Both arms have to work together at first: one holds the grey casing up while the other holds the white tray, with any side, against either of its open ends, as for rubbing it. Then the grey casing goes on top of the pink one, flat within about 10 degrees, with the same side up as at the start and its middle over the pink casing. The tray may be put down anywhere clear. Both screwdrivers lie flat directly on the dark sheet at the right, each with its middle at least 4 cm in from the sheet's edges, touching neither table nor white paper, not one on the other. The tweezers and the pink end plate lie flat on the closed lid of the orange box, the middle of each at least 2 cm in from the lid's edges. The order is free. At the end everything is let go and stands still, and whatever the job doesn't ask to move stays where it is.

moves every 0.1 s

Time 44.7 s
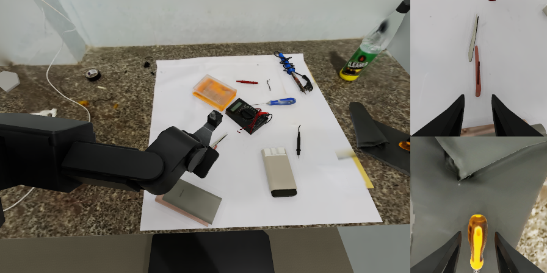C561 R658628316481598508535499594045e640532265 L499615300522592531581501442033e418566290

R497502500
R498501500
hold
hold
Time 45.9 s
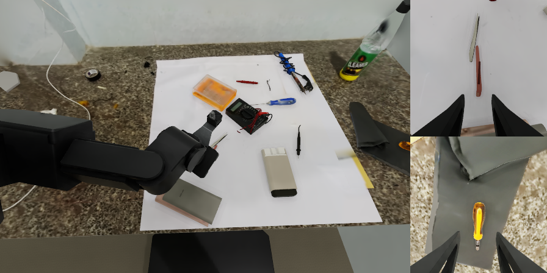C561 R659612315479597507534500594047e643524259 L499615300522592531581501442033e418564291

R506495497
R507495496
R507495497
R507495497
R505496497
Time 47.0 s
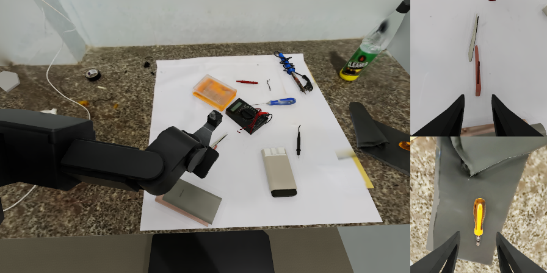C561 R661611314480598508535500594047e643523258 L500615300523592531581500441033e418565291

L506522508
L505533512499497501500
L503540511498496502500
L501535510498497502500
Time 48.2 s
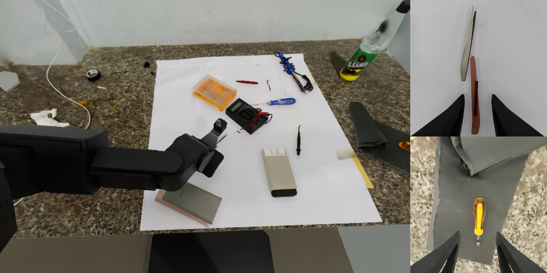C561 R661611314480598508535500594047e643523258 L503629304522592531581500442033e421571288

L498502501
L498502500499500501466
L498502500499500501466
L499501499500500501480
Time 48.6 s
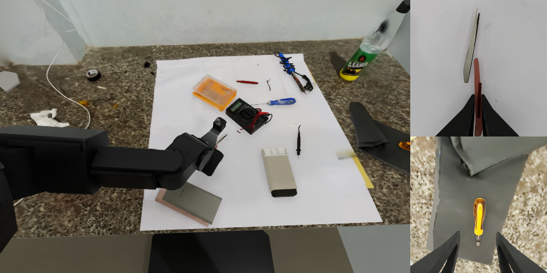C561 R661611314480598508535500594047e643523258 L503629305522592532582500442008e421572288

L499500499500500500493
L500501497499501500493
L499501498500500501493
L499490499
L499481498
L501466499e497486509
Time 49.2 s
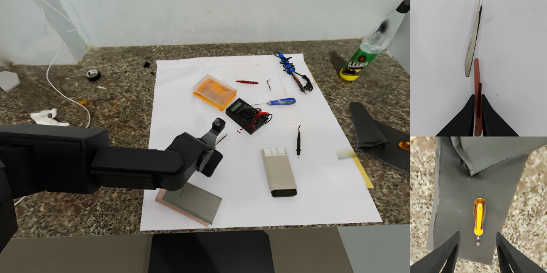C561 R661611314480598508535500594047e643523258 L502628304519594529583501444008e421571289

L504451503502502498493e498479513
L505452506503502496493
L505458507504502496493
L503474505503500498493
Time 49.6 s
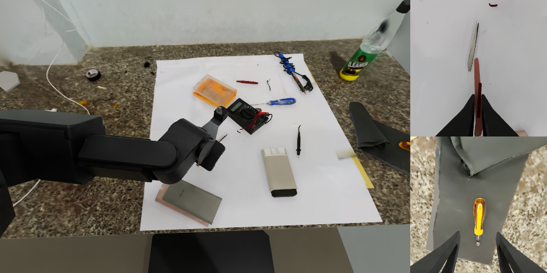C561 R661611314480598508535500594047e643523258 L502616304520594529582500443008e421566292

L503484504503501498493
L503489504502501498493
L502490503
L502490503
L502490503
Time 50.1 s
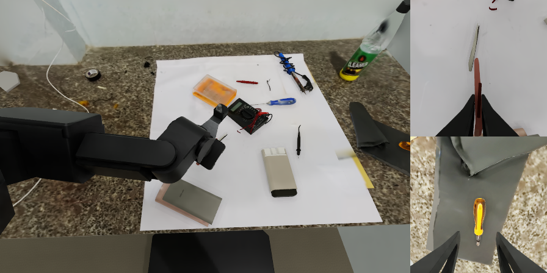C561 R661611314480598508535500594047e643523258 L502614304520593529582500443008e421565293

L502491504
L501494504
L500497502
L500498500
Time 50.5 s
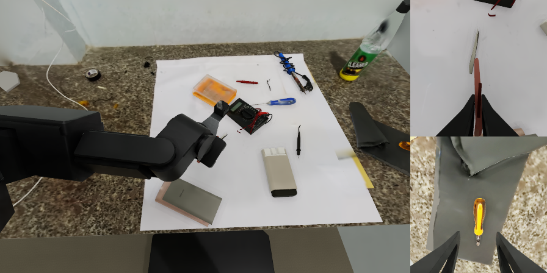C561 R661611314480598508535500594047e643523258 L503613305521593531582500443008e421564293

hold
hold
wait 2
R490499506500499500506 L500499512
R480498512500497500506 L500499524
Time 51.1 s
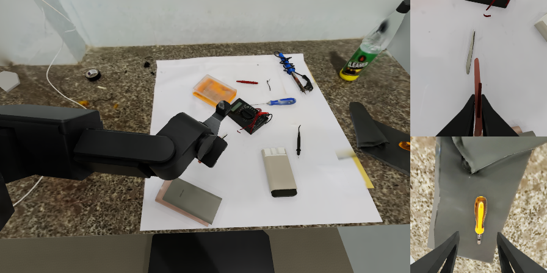C561 R660611314482598506534501594050e643523259 L504612305523593529580498440008e421563294

R461497524501494502500 L499498548
R449496531502492502500 L495502563501497502493
R437497539502489502500 L493502573502495502493
R432498539501488503500 L493502574502495502493
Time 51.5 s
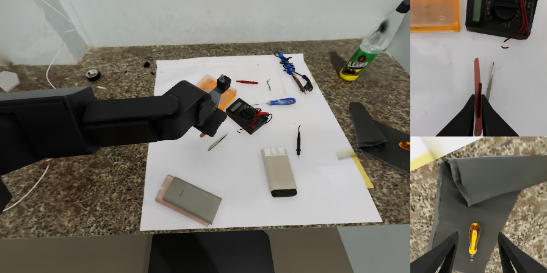C561 R647610321483598505528500596052e642524260 L505611322524593529579498439008e420559296

R433498539501489503500 L494503573501496502493
R436495539502490502500 L498502572501496502493
R438495538502490502500 L497502573501496502493e522493513
R437495536501490503500 L496502572500496501493e526493513
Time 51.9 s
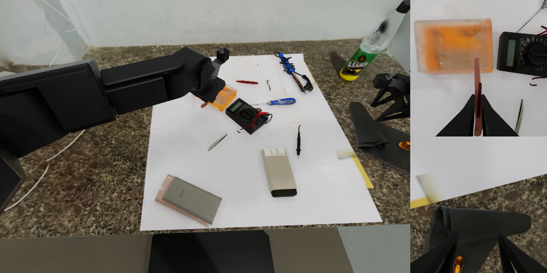C561 R625610334482598502516500599052e637528271 L505610348524592530578500438008e425554300

R436496536501490503500e475501539 L494506568499495501493
R438496536501490502500e471499541 L493507564499495502493
R442497533500490500500 L493517542500495502493
R442498533500492501500 L493528521500495502493
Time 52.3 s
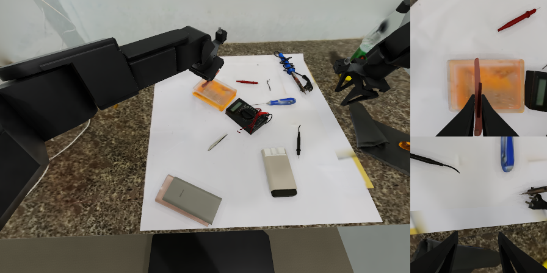C561 R600607348480598501501499600052e625528286 L504611371524592532580500440008e435550306

R441499533500492501500 L493528503498498502493
R441497534500492501500 L496526496497498502493
R447503530500493500500 L499522494497499501493
R455509525500494500500e456498533 L500520494
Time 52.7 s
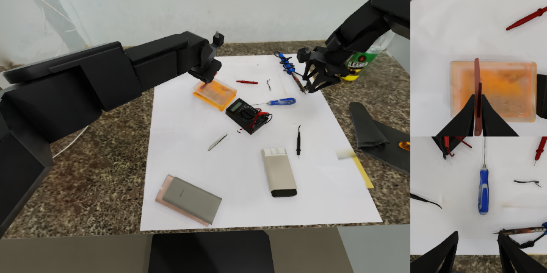C561 R578607359478598499490499600052e611529299 L503615372523592532581500441008e436552306

R473519512499497500500e468501521 L499520494
R489523505 L499520494
R497516501 L500518493
R499510499 L500516493
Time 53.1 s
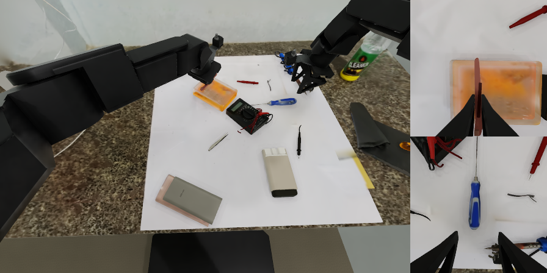C561 R575612362479598499489499599052e604529303 L503617373523592532581500442008e437552306

R496507498 L500515493
R494506498 L500514493
R494506498 L500514493498500502525
R494506498 L500514493498500502525
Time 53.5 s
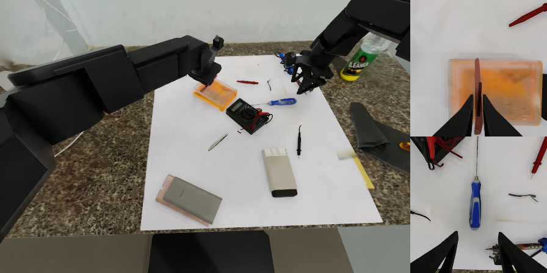C561 R574612361479598498489499599052e604529303 L503618372523592531581500441020e437553305

R495504498 L500512495498500501520
R498502499 L499505498
L498501500
hold
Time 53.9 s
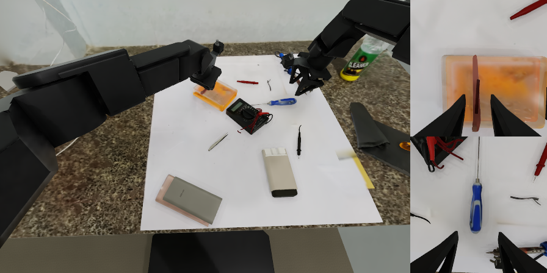C561 R574613361480598498488500599052e603530304 L503621371522593530581499442031e438554305

hold
L497488496
L494475492
L495466491e477495495
L491462495503501499500e476494495
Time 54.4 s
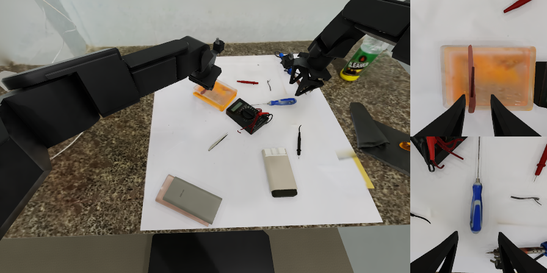C561 R574613361480598498488500599052e603530304 L502615367521594528581500442031e434553304

L494472500503500498500
Re498494502 L497484500
Re498494502 L497490503
R502498500 L496491504
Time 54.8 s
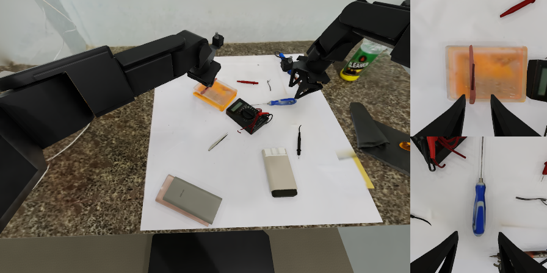C561 R574615360480598497489501599052e603530304 L502612366522593529581500441031e432553304

R499493504 L496490504
R499494504 L496491504
R499497502 L496491504
L497493504
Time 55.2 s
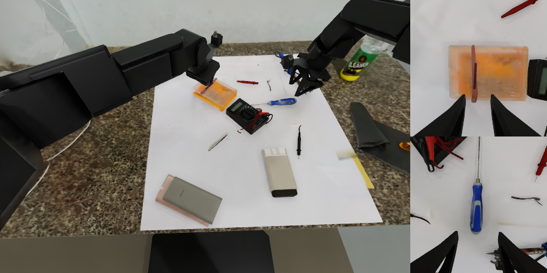C561 R574614361480598498489500599052e603529304 L501611366522593530581500441031e431553303

L499494503
L500497501
hold
hold
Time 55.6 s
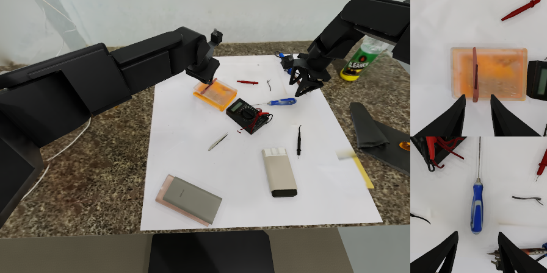C561 R574614361480598498488500599052e602529304 L501610367522593530581500441031e431552304

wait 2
R497510499
R495521497
R494532494
R496541490
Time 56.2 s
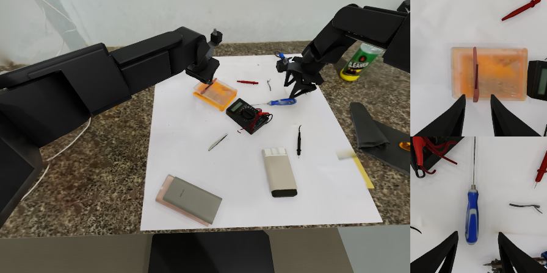C561 R571620362478598500488498599052e600532305 L501610367522593530581500441031e431552304

R499536491
R500526495
R503513498
R504507497
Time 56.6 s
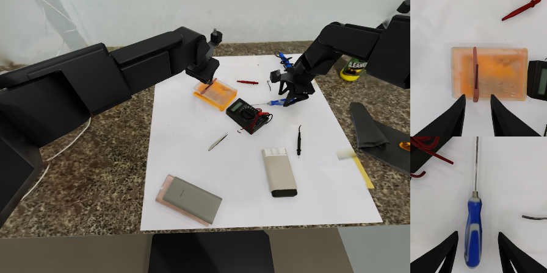C561 R569627361479598499488499599052e596536306 L501610367522593530581500441031e431552304

R504505496
R504505496
R504505496
R504505496
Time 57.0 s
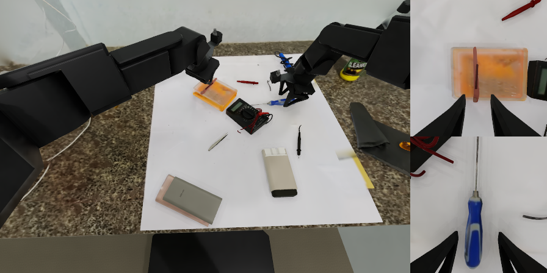C561 R569627361479598498488499599052e596536306 L501610367522593530581500441031e431552304

R504505497
R503503498
R502501499500500500460
R501499500500500500460
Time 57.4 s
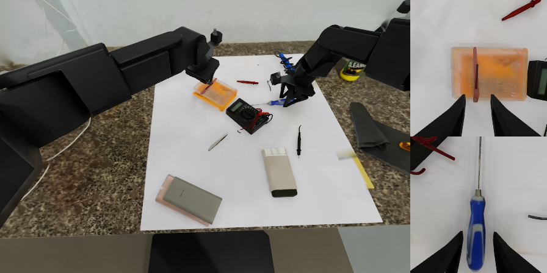C561 R570628360479598498488500599039e596537306 L501610367522593530581500441031e431552304

R501499500500500500470
R501499500500500500490
R501499500500500500492
R500499500500500500492
R500499500500500500492
R500489500
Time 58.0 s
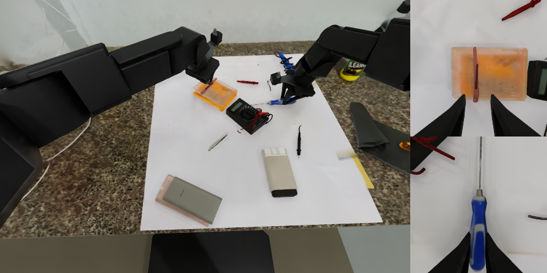C561 R570628360479598498488500599017e596537306 L501610367522593530581500441031e431552304

R500479500
R499465501
R500452506
R498454508503500502490
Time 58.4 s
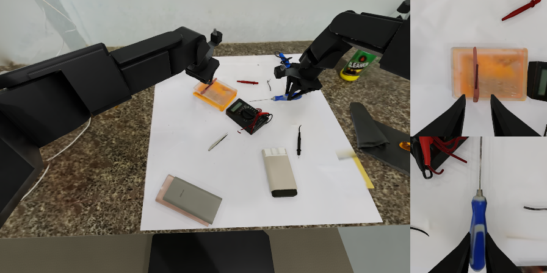C561 R571619359481598496489502599017e601533304 L501610367522593530581500441031e431552304

R497464506503500502490
R497481502
R499490501
R500492503
